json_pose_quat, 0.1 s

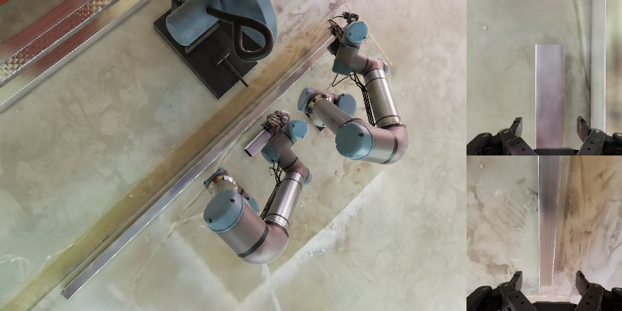R 241 -557 156, -1 -47 -88, 100 -1 -1, 80. L 130 -9 74, 0 -1 -100, 100 0 0, 81. Camera 383 399 1287, -16 -17 -97, -67 -70 23
{"right": {"position": [0.241, -0.557, 0.156], "rotation": [0.169, 0.689, 0.683, -0.174], "gripper": 0.080}, "left": {"position": [0.130, -0.009, 0.074], "rotation": [0.002, 0.708, 0.706, -0.002], "gripper": 0.081}}

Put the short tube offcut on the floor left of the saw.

{"left": {"position": [0.130, -0.004, 0.031], "rotation": [-0.001, 0.708, 0.707, 0.001], "gripper": 0.071}}
